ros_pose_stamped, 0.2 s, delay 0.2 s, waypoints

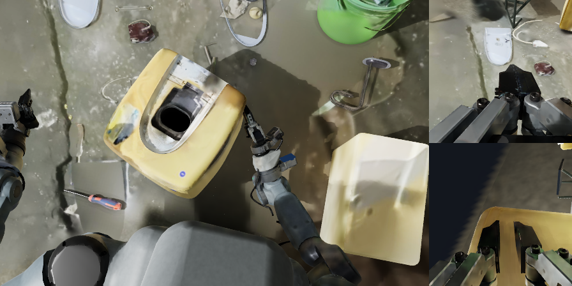R 476 14 280, 70 55 46, 36 29 -89, 15. L 337 568 433, 88 24 -42, 26 -97 0, 0. Camera 104 17 1443, 20 5 -98, 23 -97 0
right_pose: {position: {x: 0.4759, y: 0.0138, z: 0.2803}, orientation: {x: -0.466, y: 0.227, z: -0.374, w: 0.769}}
right_gripper: {position: 0.0145}
left_pose: {position: {x: 0.3367, y: 0.5684, z: 0.4334}, orientation: {x: -0.834, y: -0.112, z: -0.535, w: 0.070}}
left_gripper: {position: 0.0000}

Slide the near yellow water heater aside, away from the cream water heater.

right_pose: {position: {x: 0.4843, y: 0.0428, z: 0.2917}, orientation: {x: -0.466, y: 0.206, z: -0.350, w: 0.786}}
right_gripper: {position: 0.0150}
left_pose: {position: {x: 0.3366, y: 0.5683, z: 0.4333}, orientation: {x: -0.836, y: -0.116, z: -0.532, w: 0.070}}
